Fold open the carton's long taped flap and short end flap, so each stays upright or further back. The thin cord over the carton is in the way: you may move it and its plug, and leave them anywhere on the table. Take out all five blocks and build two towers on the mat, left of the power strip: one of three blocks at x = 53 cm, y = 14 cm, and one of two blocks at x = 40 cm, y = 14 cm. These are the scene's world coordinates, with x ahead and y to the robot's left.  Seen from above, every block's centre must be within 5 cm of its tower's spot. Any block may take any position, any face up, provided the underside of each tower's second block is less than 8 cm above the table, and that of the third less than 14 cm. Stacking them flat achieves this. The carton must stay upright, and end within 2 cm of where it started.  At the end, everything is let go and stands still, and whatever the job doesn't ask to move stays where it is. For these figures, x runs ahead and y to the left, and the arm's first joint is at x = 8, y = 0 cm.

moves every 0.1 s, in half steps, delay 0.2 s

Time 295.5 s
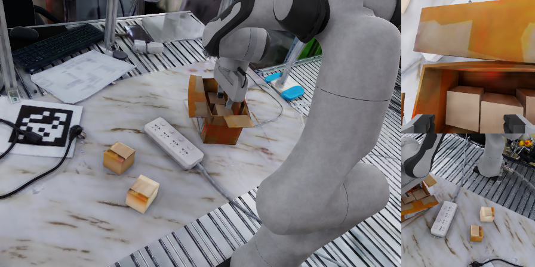C544 R560669460502594466479534592063e570545386

R520536504488500499500
R518526505493500499500
R514520507497500497500
R512516508500500496500
R512512508
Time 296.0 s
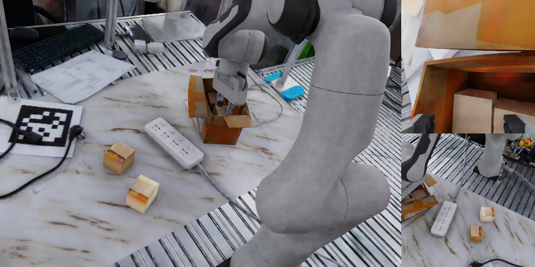C544 R562674459501591458479542588063e569548390

R512512508
R512514508
R510516508502500499500
R506516508501500502500
R506514508
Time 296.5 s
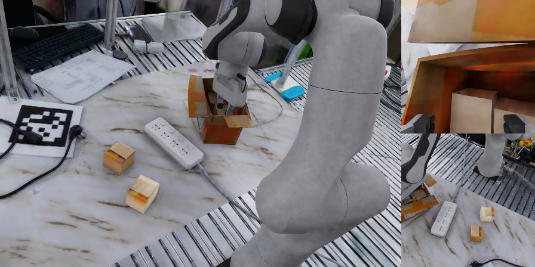C544 R563676459501590457479543588063e569550392

R504510509
R504508509
R504506509
R504504509
R503504507
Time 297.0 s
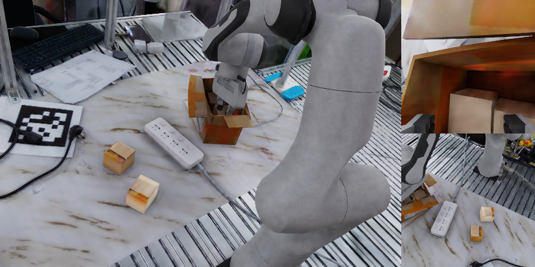C544 R563677459500590456479543588063e569551393

R504504505
R503504503
hold
hold
hold
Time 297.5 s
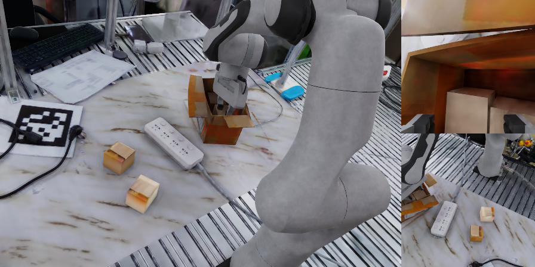C544 R563678460500590457479542588063e569551393

R500504500
R500508500
R500512500
R500514500
R500516500
R500516500
R500516500
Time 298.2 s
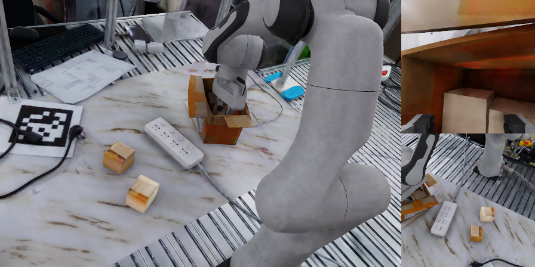C544 R563680460500590457479542588063e569552394

R500520500
R500520500
R500520500
R500520500
R500520500
R500520500
R500518500
R500518500
R500518500
R500518500
R500518500
R500518500
R500518500
R500518500
R497520499
R495520498
R490520498
R488520497
R485520496
R482520495
R480520494
R477520493
R474520492
R474522492
R475522489
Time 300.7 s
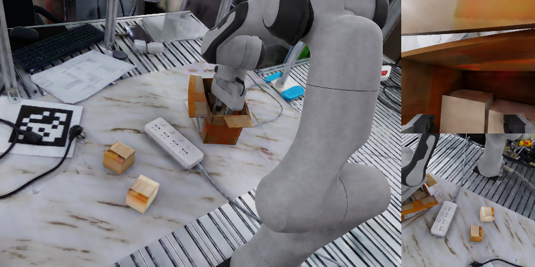C544 R562680460500590457478542588063e569552394

R475522489
R477522489
R479522488
R481522487498504496500
R483522486498504496500
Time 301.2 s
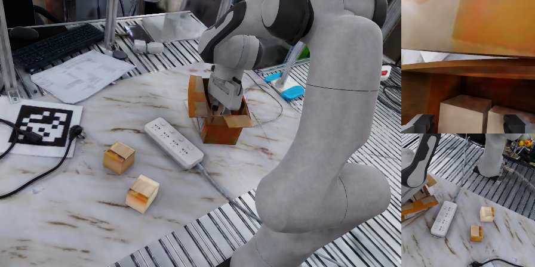C544 R559680460499591458476541588063e569552394

R483520486497506495500
R484520485497506495500
R490518487499506494500
R492518488499506494500
R497516488497506495500
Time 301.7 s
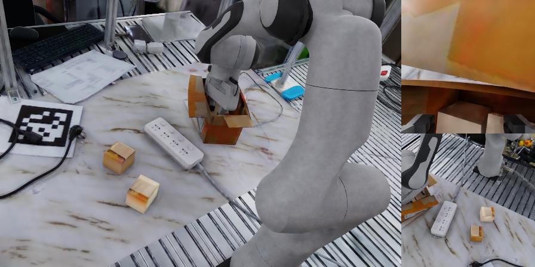C544 R556681459499591458476541588063e568552394

R499516489497506495500
R501514488497506495500
R502514490497506495500
R502514490497504495500
R504514489497504495500
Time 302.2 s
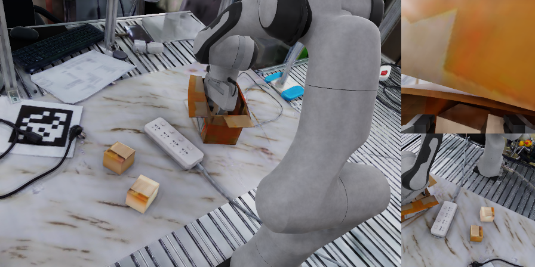C544 R556681459499591458477541588063e568552394

R504514489497504495500
R504514489497504495500
R504514489498504496500
R504514489
R505514491
R504512489
R504510489
R502510490
R502508490
R501506488
R499504489
R499504489
R499504489
R499504489
R501504488
R502504490
R504504489
R505504491
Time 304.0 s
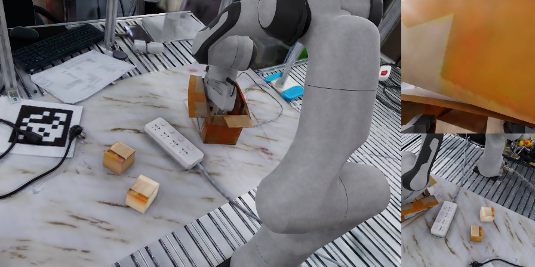C544 R555681459499591458478541588063e567553394

R507502492
R508502494
R508502494
R508502494
R509502496
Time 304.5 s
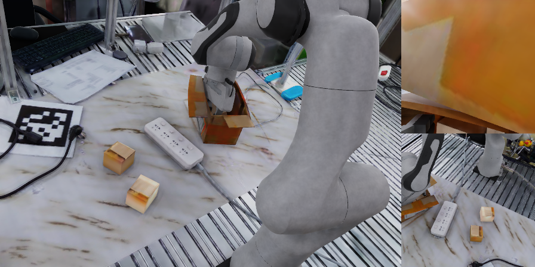C544 R555682458500590457479542588063e567553394

R509502496
R509502496
R507502497
R507502497
R507500497
R507500497
R510500498
R514500498
R517500499
R520502500
R522502501
R525502502
R525502502
R527502501
R527502501
R525502502
R526502503
R524500504
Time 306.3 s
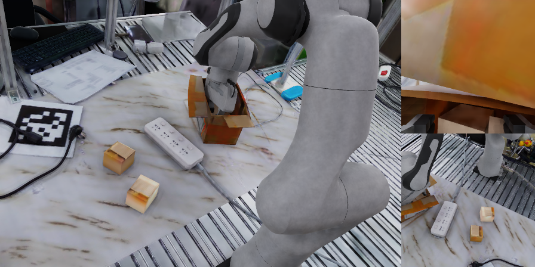C544 R557682458500590457481542589063e567553394

R520498506
R514496507501494502500
R513492509501494502500
R511490510503494501500
R509488511503494503500
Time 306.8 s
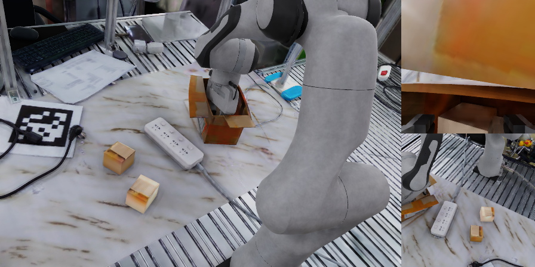C544 R558683457500590456482543588063e567553394

R508486512
R506486508
R501486506
R497488503
R494490501
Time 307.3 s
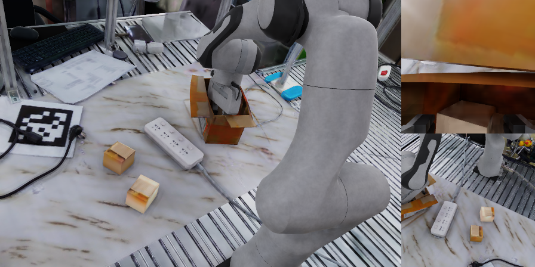C544 R560683459500590457479542588063e568553395

R493490499
R494494496
R496496495
R497498495
R499500494
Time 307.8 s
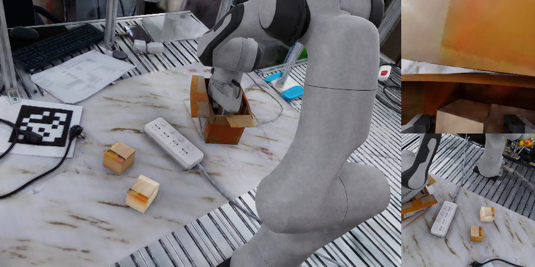C544 R560682460500591458478541588063e568553394

R501500493
R501500493
R501500493
R502500495
R502500495
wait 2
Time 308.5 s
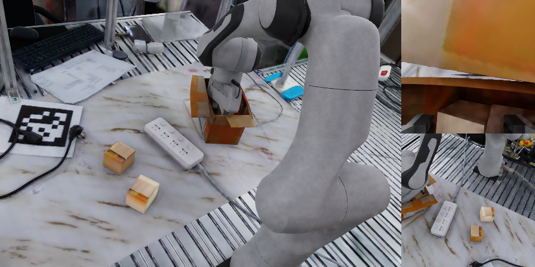C544 R560682459500591457478542588063e568553394

hold
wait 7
R503500503
R509500505
R514500507499500503500
R518498510
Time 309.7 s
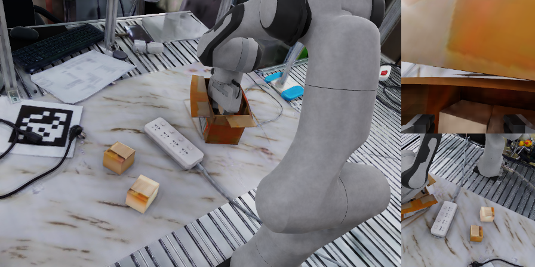C544 R560682459500590457479542588063e568553394

R515498509
R510500508
R503500507
R501500506
R499500507
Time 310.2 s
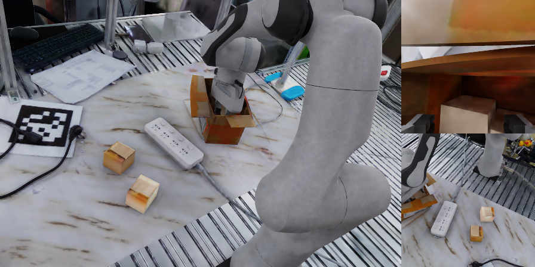C544 R562682459499590457481542589063e569552394

R499500507
R499500507
R499500507
R499502507
R501502506
R500504504
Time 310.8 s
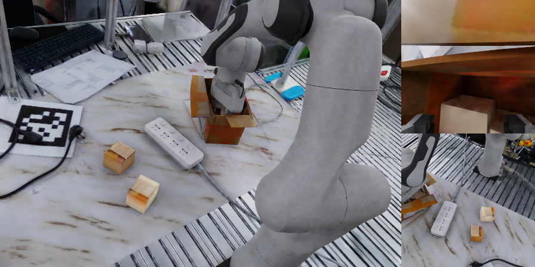C544 R562681459499590457478542588063e569552394

R501504502
R501506502
R501506502
R498498501
R494490501
R496482500503500501500
R496476500505500502500
R504476498509502500500
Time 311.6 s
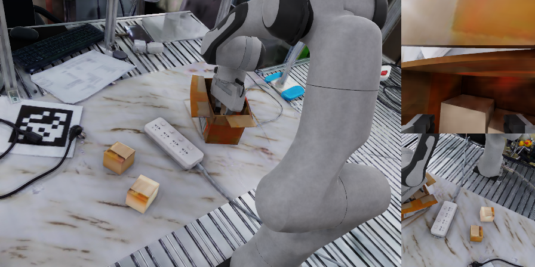C544 R562681460499590457478542588063e569552394

R512476497513502500500
R520480495513502499500
R523486492511502495500
R519490489508500494500
R516496488508500494500
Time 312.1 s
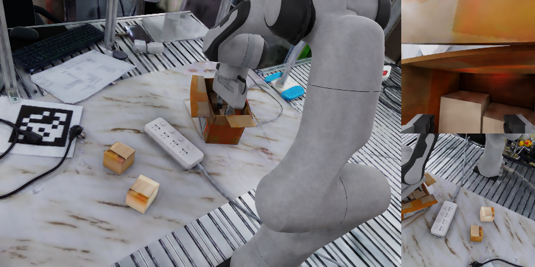C544 R564678462499592460479539590063e570551393

R515498489508500494500
R508502488506500499500
R503504488505500502500
R500502487
R499502489
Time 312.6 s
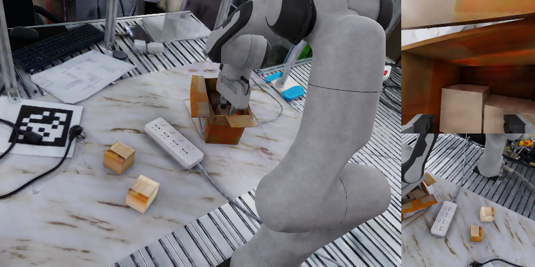C544 R566679462500592460479539590063e570551393

R498500490
R498500490505500502500
R498500490505500502500
R498500490505500502500
R498498490
R496496491
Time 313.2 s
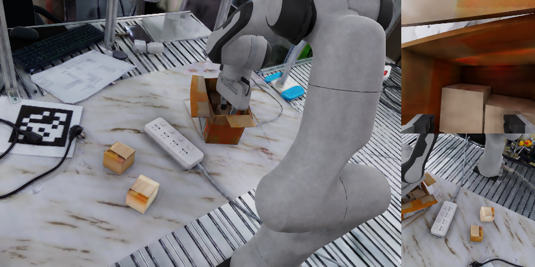C544 R567679462500592461479538590063e570551393

R495492494
R496492495
R497494499
hold
hold
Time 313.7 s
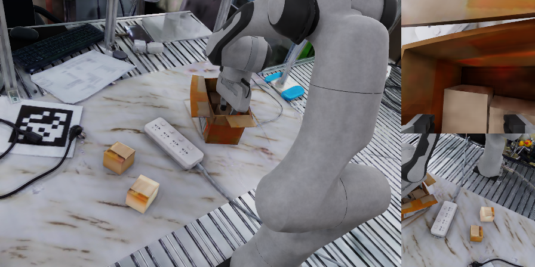C544 R566678460500593462478537591063e571550392

R501506502
R499506503
R499506503
R499506503
R499506503
R499506503
R499506503
R499510503
R499514503
R499518503
R500520504
R500522504
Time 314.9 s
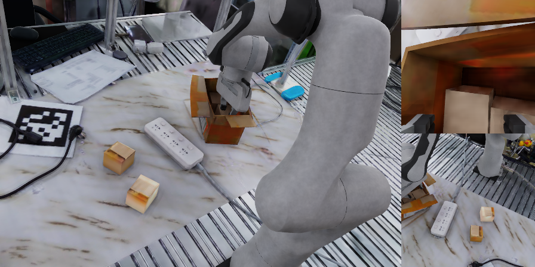C544 R566679460499593462479537591063e571549392

R500522504
R500520504
R501520506
R501520506
R501520506
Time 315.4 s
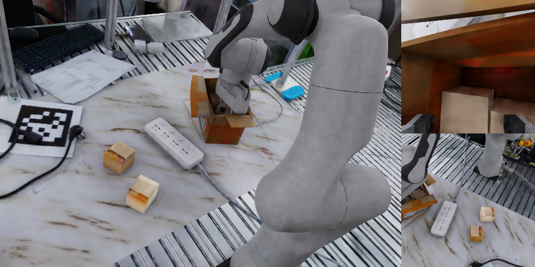C544 R566681460499593462479536591063e571550392

R501520506
R501520506
R501520506
R501520506
R501520506
R501520506
R501520506
R501520506
R501520506
R501520506
R501520506
R498520505
R495520504
R490520502
R487520501
R485520500
R482520499
R478520501
R476520500
R475520498
R472522497
R472522497
R474522497
R476522496
R478522495
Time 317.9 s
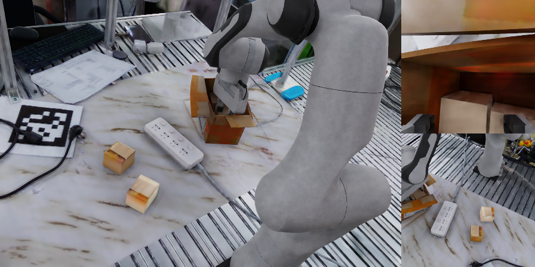C544 R563681460498593463478536591063e570550392

R480520494
R481520493
R484520494499504494500
R484520494499504494500
R489518494499504494500
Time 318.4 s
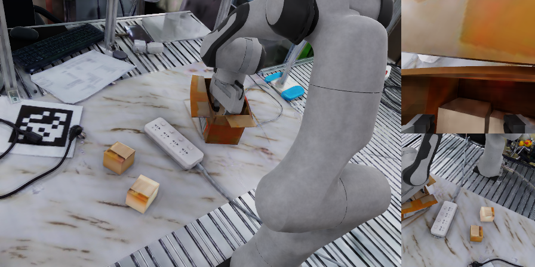C544 R561681459497593463477536591063e570550392

R491518495499504494500
R496516495497504495500
R497516495497504495500
R498516496497504495500
R498516496497504495500
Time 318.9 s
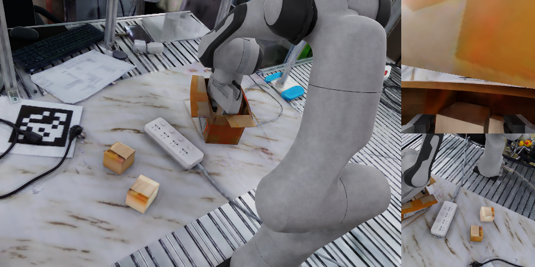C544 R559681459498593463477535591063e569551392

R500514496
R503514497
R505514497
R507512497
R508512498
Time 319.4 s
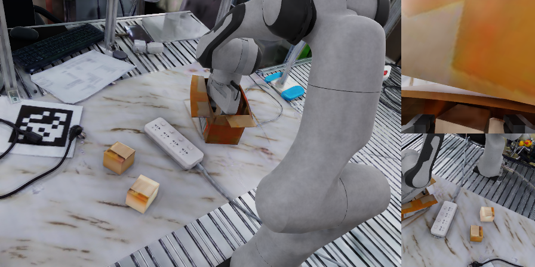C544 R558682459498593463478536591063e569551392

R508512498
R508512498
R508512498
R507510497
R505510497
R505508497
R505506497
R505504497
R505504497
R505504497
R505504497
R505502497
R505502497
R506502499
R506502499
R506502499
R506502499
R506502499
R506502499
R506502499
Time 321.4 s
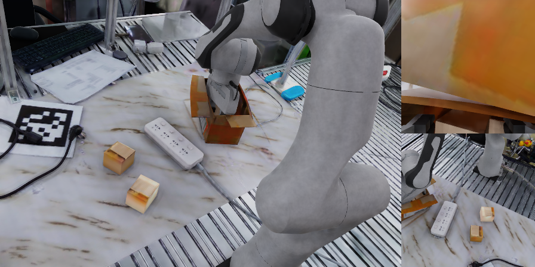C544 R557682459498593463479536591063e568551392

R508502498
R508502498
R506502499
R505502497
R504502498
R504502498
R504502498
R504502498
R504502498
R504502498
R504502498
R504502498
R504502498
R504502498
R504502498
R504502498
R504502498
R504502498
R504502498
R504502498
R501502497
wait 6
R501502497
R499502498
R498502496
R498500496
R499500498
hold
hold
hold
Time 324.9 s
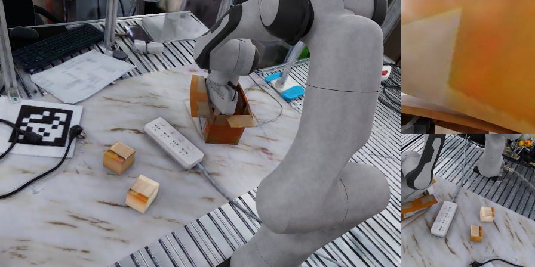C544 R556682458499593463479536591063e567551392

hold
R504498500
R507498501
R510498502
R512498503
R514498502
R517498503
R515498504
R511494506
R510490508
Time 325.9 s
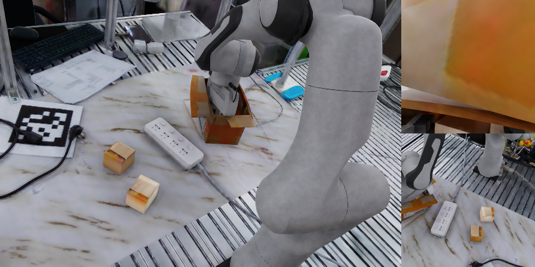C544 R558684458499592462481537591063e567551393

R512490508
R515492509
R516492510
R513490509
R510490508503494503500
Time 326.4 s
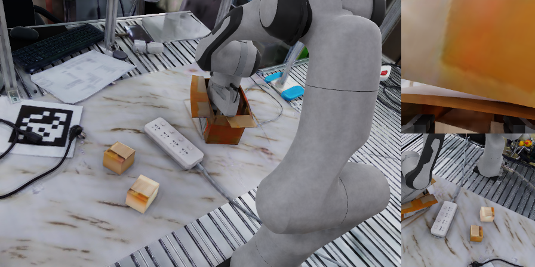C544 R559684458500592462481538591063e568552393

R510490508503494503500
R510490508503494503500
R510490508503494503500
R510490508503494503500
R510490508
R509492509
R505492506
R503492505
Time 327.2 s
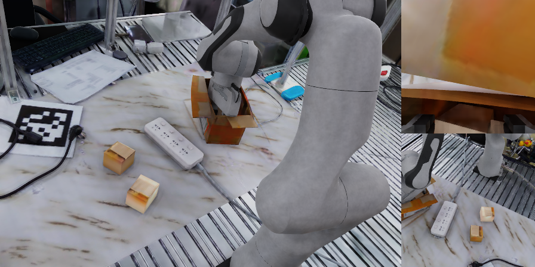C544 R560684458499592462479537590063e568552393

R500492504
R499492503
R499492503
R496492502
R496492500
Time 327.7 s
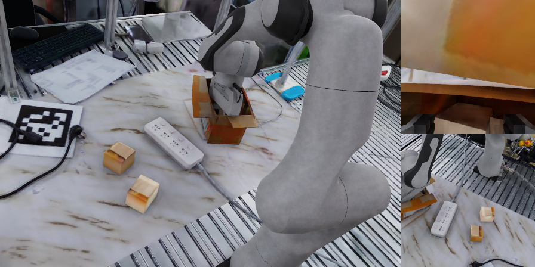C544 R561683459499593463479536591063e568552393

R495492498
R495492498
R495492498
R494494496
R494494496
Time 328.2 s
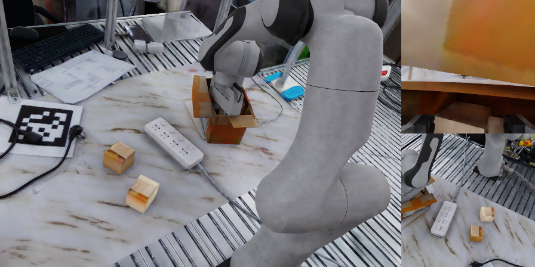C544 R561683459500593463478536591063e569551393

R496496495
R497498495
R499500494
R501500493
R501500493
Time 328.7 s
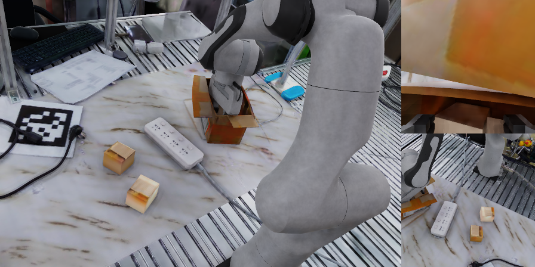C544 R560683459499593464478535591063e569551393

R501500493
R500500496
hold
hold
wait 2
R500492500
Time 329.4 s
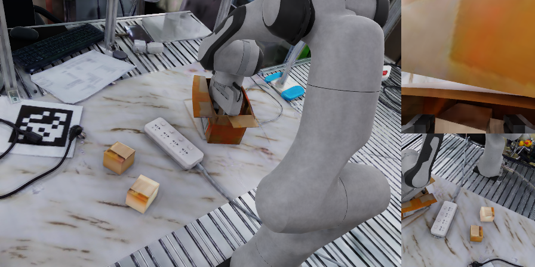C544 R560683459499593463478536591063e569551393

R501488502
R501482502499500503500
R502480504
R502474504
R504472505
R504464505
R504456505
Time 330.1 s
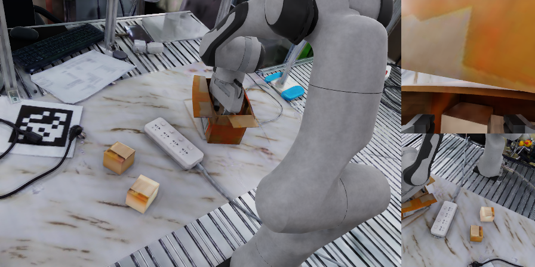C544 R560679459499593462478536591063e569549391

R510452517508498494500
R517448532517500484500
R525466544529500487500
R524482548533500491500
R524500546536500497500
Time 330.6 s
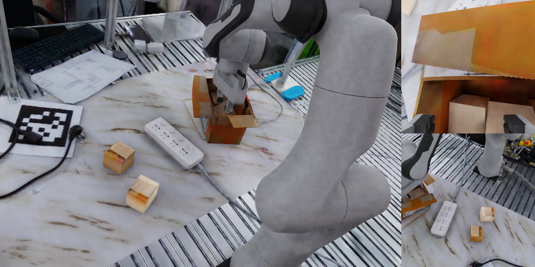C544 R562671462501594466480534592063e571546388

R520510528525500497500
R517512523522498499500
R515510522520498500500
R514508525521498502500
R515506524521496502500
